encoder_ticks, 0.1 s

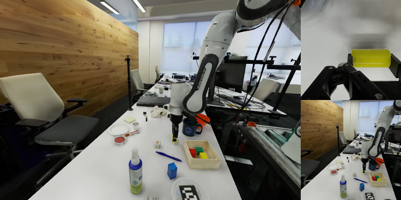R joints -25 41 6 -128 -12 169 -14, 487 -149 34, 0 0 -100, -11 99 0, 60. Camera 481 467 486, 24 -91 -33, -96 -26 1
1765,2515,2112,594,1907,3975,1892,60

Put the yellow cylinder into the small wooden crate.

1787,2339,2108,463,1976,3921,2045,19
